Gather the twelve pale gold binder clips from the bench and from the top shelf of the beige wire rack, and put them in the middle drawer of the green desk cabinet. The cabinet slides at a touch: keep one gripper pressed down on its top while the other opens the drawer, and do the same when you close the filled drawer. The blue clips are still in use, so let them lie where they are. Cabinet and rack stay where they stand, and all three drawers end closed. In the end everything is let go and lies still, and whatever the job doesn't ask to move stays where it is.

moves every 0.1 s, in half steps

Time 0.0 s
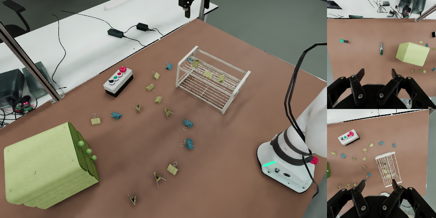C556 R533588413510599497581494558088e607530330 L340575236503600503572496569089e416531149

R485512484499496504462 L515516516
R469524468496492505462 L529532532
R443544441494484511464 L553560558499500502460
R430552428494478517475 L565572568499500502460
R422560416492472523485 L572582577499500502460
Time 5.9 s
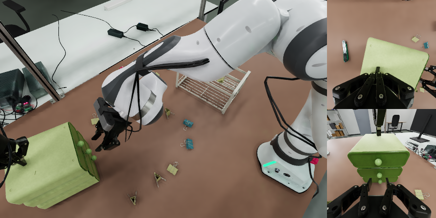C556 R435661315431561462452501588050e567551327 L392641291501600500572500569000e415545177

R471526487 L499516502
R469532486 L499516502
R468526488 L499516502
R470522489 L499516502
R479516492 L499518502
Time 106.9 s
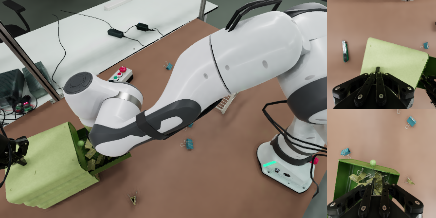C556 R453664316500600500570500428026e565552308 L391641292501600500572500569000e415545177

R500496500500500500511 L500516500
R500494500500500500511 L500518500
R499494502500500500505 L500518500
R504480489500486500500 L500518500
R510464478500474500500 L500518500
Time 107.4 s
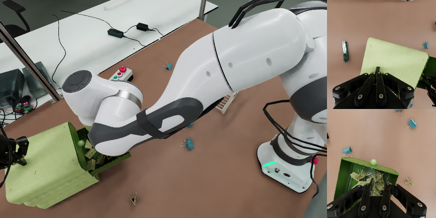C556 R454661314500600500574500433037e566551308 L391641292501600500572500569000e415545177

R519466460500456500500 L500518500
R523482453500440500500 L500518500
R522500453500436500500 L500518500
R516502457500436500500 L500518500
R516500461500436500507 L500518500
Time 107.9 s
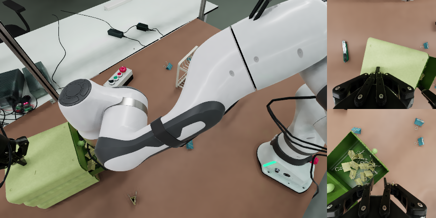C556 R459657303501600500599499483037e571546307 L391641292501600500572500569000e415545177

R516500461499436502507 L500518500
R516502461499436502506 L500518500
R517504464500436500500 L500518500
R515504465500436500500 L500518500
R515506465498438499500 L500518500
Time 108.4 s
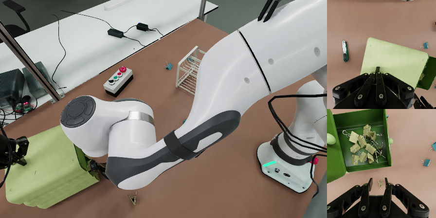C556 R464658292501600501591499542044e573544307 L391641292501600500572500569000e415545177

R515506465497438501500 L500518500
R515506465499436502500 L500518500
R513510464499436502500 L500518500
R515512465500436500500 L500518500
R512514466498436499500 L500518500
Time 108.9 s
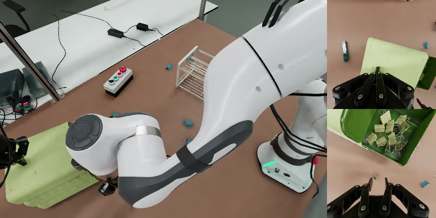C556 R468660283500600500550499586044e574544307 L391641292501600500572500569000e415545177

R512518466500436500500 L500518500
R513524464500436500500 L500516500
R513530464499436502500 L500516500
R510538467497436501500 L500516500
R508542473498436499500 L500518500
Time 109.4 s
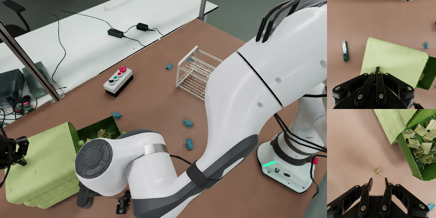C556 R472667274500600501491499600044e573545306 L391641292501600500572500569000e415545177

R504556476498446499500 L500518500
R502562482499456502500 L500518500
R499556491499476502500 L500518500
R497544497500494500500 L500518500
R494518500 L500518500
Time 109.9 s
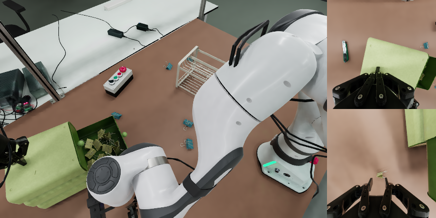C556 R474680271501600501466500594044e568549306 L391641292501600500572500569000e415545177

R494504500 L500518500
R496498499 L500518500
L500518500
L500518500
L500518500
L500518500
L500518500
R496512499499502502500 L500518500
R494526500499506502500 L500518500
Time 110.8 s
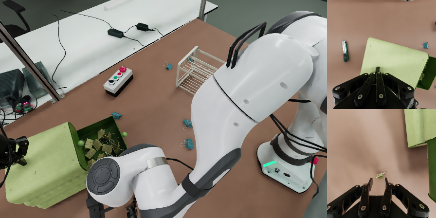C556 R473681271500600500468500595044e567550306 L391641292501600500572500569000e415545177

R496534501 L500518500
R497532501 L500518500
R498518499 L500518500
R498512499 L500518500
R497506501500500500460 L500518500
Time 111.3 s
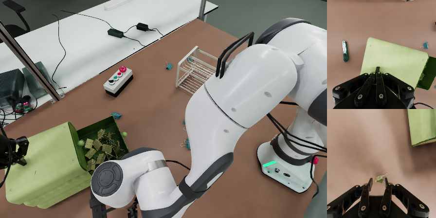C556 R473687271500600500469500595043e564553306 L391641292501600500572500569000e415545177

R497502501500500500460 L500518500
R497500501500500500460 L500518500
R500500500500500500469 L500518500
R500502500500500500478 L500518500
R500502500500500500478 L500518500
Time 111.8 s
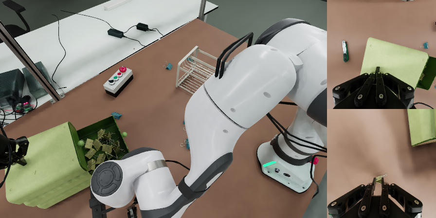C556 R472687271500600500469500595022e565552306 L391641292501600500572500569000e415545177

R500502500500500500478 L500518500
L500516500
L500516500
L500516500
L500518500
R500474500 L500518500
R500448500 L500518500
R502402501 L500518500
R504376499 L500518500
R506366517501522498490 L500518500
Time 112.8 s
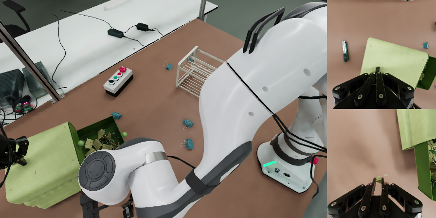C556 R472667271499600500472499596022e572546307 L391641292501600500572500569000e415545177

R507368534502544501490 L500518500
R506396572506556502490 L500518500
R507420592505560504490 L500518500
R505458608505562504490 L500518500
R502472607504562506490 L500518500
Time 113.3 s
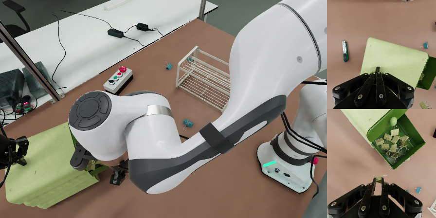C556 R472646293497600505525496597022e583537310 L391641292501600500572500569000e415545177

R492480599504560506490 L500518500
R477478598505560508490 L500518500
R458476593505560510490 L500518500
R445478586505560510490 L500516500
R424482579504560508490 L500516500
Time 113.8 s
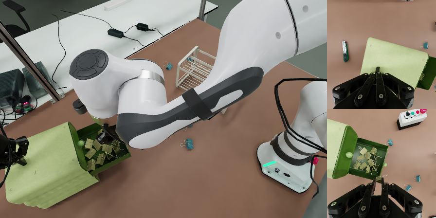C556 R462642318493599510574498567022e581539314 L391641292501600500572500569000e415545177

R415482576504560508490 L500516500
R406510572501558509490 L500518500
R409538573501558509490 L500518500
R435574555502540507490 L500518500
R458582534501522504490 L500518500
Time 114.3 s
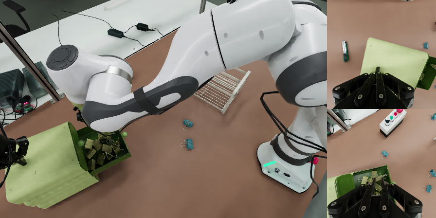C556 R442652335492599515596503528022e564553317 L391641292501600500572500569000e415545177

R485564512499510502490 L500518500
R494544511 L500518500
R496528505 L500518500
R497522503 L500518500
R497516503 L500518500
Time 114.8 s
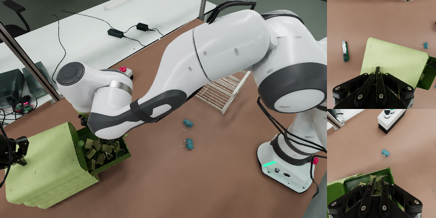C556 R441663337492599515597504525022e559558317 L391641292501600500572500569000e415545177

R499510504 L500518500
L500518500
L500518500
R501496498 L500518500
R501496498 L500518500
R501496498 L500518500
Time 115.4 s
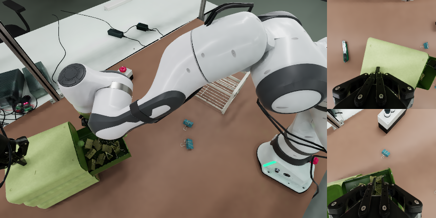C556 R440664337492599515597504525022e559559317 L391641292501600500572500569000e415545177

L500518500
L500518500
L500518500
L500518500
R500498500500500500514 L500518500
R500498500500500500511 L500518500
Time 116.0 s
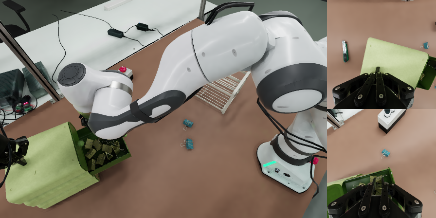C556 R440664337492599515597504525025e559558318 L391641292501600500572500569000e415545177

R500496500500500500511 L500518500
R501494498 L500518500
R506470496499494502500 L500516500
R509450493499488504500 L500516500
R522446491494466511500 L500516500
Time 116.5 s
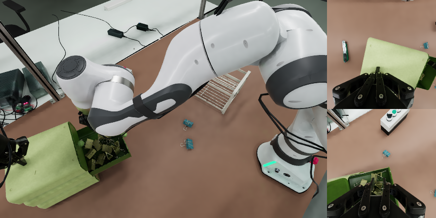C556 R441657336489598513594506533033e563554318 L391641292501600500572500569000e415545177

R531460492490444516500 L500518500
R539484499490438522500 L500518500
R540492500492440523500 L500518500
R538504495496442524509 L500518500
R536508496497442526509 L500518500
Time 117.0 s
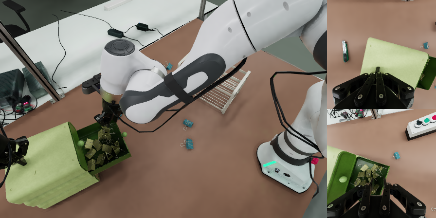C556 R451653335468595496560523576038e578542324 L391641292501600500572500569000e415545177

R534510500500442530507 L500518500
R530510498502446529500 L500518500
R520506499501466520500 L500518500
R516506497501470520500 L500518500
R509504499503476516500 L500518500
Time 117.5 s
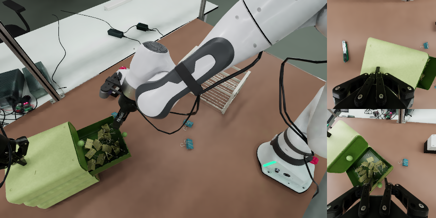C556 R457655335454587483521530593042e584539330 L391641292501600500572500569000e415545177

R516508502503474520500 L500518500
R513506500505476515500 L500518500
R513508498505474521500 L500518500
R511510500506478519500 L500518500
R517516500506474524500 L500518500
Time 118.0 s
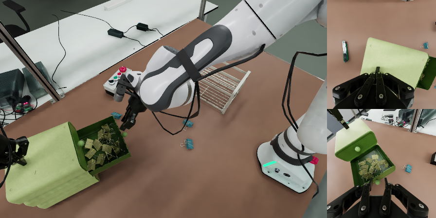C556 R461657335445580476494525597042e588539339 L391641292501600500572500569000e415545177

R513510500506476519500 L500518500
R513514498506474524500 L500516500
R507510498508480520500 L500516500
R514518497509472529500 L500516500
R506528489517464536500 L500516500
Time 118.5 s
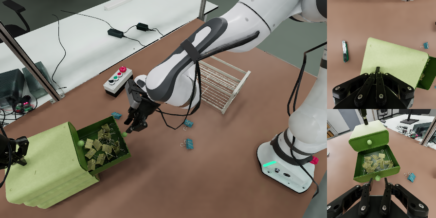C556 R464660333437570467465512593042e592548358 L391641292501600500572500569000e415545177

R500538489517464542500 L500518500
R489540490509480527500 L500518500
R482524485503492510500 L500518500
R480504491 L500518500
R482506491 L500518500
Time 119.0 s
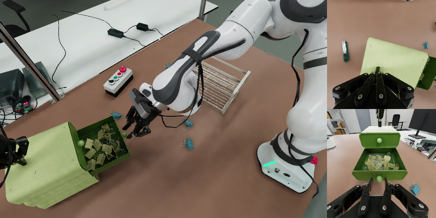C556 R462667330431562462451500587042e593568379 L391641292501600500572500569000e415545177

R494512500 L500518500
R498508506 L500518500
L500518500
L500518500
L500518500
L500518500
L500518500
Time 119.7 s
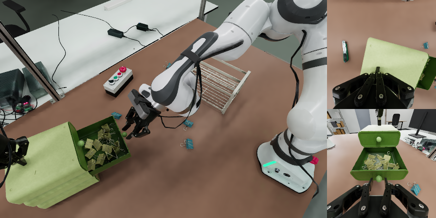C556 R462668330431562462451500587042e592569379 L391641292501600500572500569000e415545177

L500518500
L500518500
L500518500
L500518500
R492500497 L500518500
R486500493 L500518500
R475500487 L500518500
R472500483 L500518500
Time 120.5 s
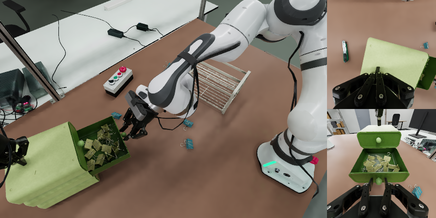C556 R458668329431562462452500587042e589569377 L391641292501600500572500569000e415545177

R463500480 L500518500
R455500477 L500518500
R443500471 L500518500
R438500467 L500518500
R438500467 L500518500
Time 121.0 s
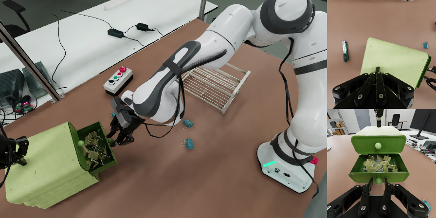C556 R445668321431562462452500588042e577570370 L391641292501600500572500569000e415545177

R439500469 L500518500
R438500471 L500518500
R438500471 L500516500
R449500475 L500518500
R461498479 L500518500
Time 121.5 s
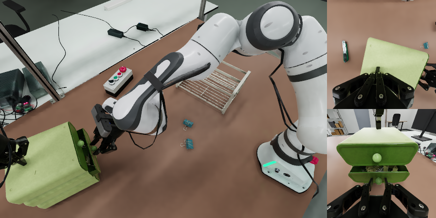C556 R431668314431562462452500588042e566572359 L391641292501600500572500569000e415545177

R473498486 L500518500
R476496489 L500518500
R481498493 L500518500
R485498495 L500518500
R491498497 L500518500
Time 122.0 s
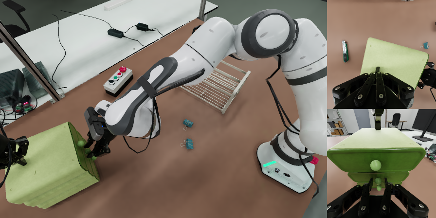C556 R426668311431562462452500588042e562572354 L391641292501600500572500569000e415545177

R491496495 L500518500
R493496495 L500516500
R495496496 L500518500
R497496497 L502516501
R497496497 L504516501
R497496497 L504516501
R497496497 L504516501
R497496497 L504516501
R497496497 L504516501
R509492505 L504516501
R523490513 L504516501
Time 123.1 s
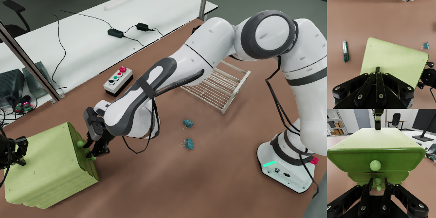C556 R426668311431562462452500588042e563571354 L391641292500600500572500569000e415545177

R540480523500500500540 L504504501
R552476527500500500540 L504492501
R560468528500500500540 L504472501500502500540
R566466530502498501534 L501454503500500500540
R563470531502498501524 L501440498500500500540
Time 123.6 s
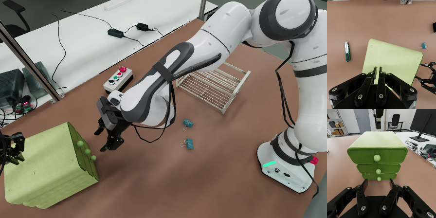C556 R439662319431562463452499588079e573565362 L391634292500600500572500569018e415544176

R552472525500500500514 L503436499498500499540
R539482516 L504444501498500499540
R532486512 L504452501501500498540
R519492507 L502466501501500498540
R509496503 L501472498501502498539
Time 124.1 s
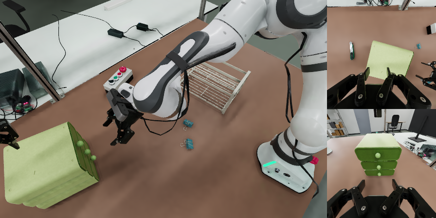C556 R446658323431562463452500588088e581561366 L391621292500600500572500569064e416543174

L502486501498502499530
L501498503500500500520
L501504503500500500511
hold
hold
